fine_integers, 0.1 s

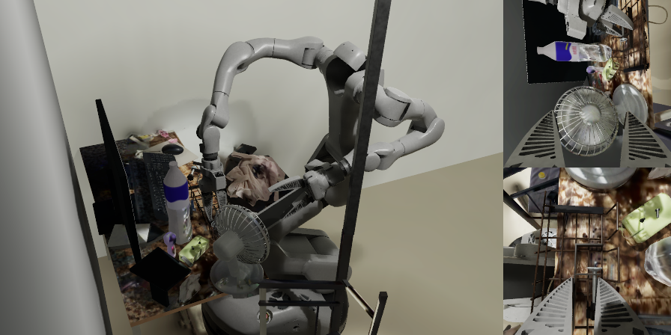R 520 18 23, 3 26 -96, 100 7 5, 39. L 369 258 229, 94 -1 -34, -34 5 -94, 119. Camera 881 1421 1241, -28 -78 -56, -94 34 0
51985,1775,2280,-20188,-21794,-3234,3936,36877,25765,22859,-14194,14931,-10027,11872

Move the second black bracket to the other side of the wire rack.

52082,1548,2565,-20241,-21788,-3242,2639,36877,25765,22859,-14194,14931,-10027,11872
